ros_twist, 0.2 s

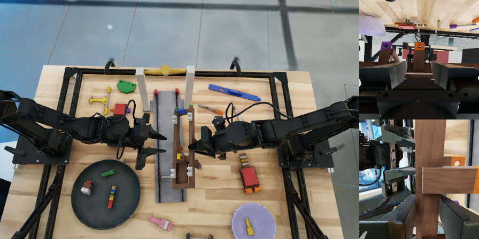R -47 -59 213, -2 90 -45, -6 -45 -89, 22. L -22 42 173, -4 -93 -36, 100 -2 -8, 40. Camera -307 -1 1037, 40 -1 -92, 1 -100 2

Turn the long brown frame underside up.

right_twist: {linear: {x: 0.002, y: 0.002, z: 0.009}, angular: {x: 0.08, y: 0.03, z: -0.01}}
right_gripper: {position: 0.000}
left_twist: {linear: {x: 0.000, y: -0.012, z: 0.001}, angular: {x: 0.04, y: 0.03, z: -0.06}}
left_gripper: {position: 0.039}
